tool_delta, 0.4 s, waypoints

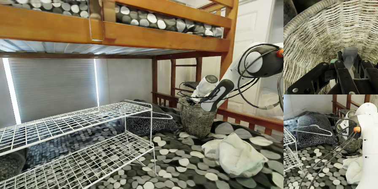R 393 315 1061, -3 65 76, 100 4 1, 22. Camera 545, 0 21 98, 100 2 0

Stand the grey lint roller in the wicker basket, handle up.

R497498508501500502478
